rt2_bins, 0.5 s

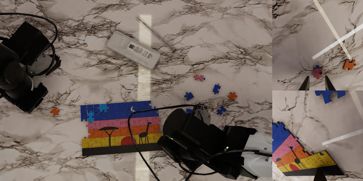R 154 -83 17, 20 44 -87, -54 -70 -47, 0. L 248 230 25, -3 -5 -100, -58 -81 6, 24. Camera -2 -4 859, 32 -1 -95, 2 -100 2

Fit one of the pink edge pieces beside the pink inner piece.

0 128 128 128 128 128 128 255 128 128 128 128 128 130 189
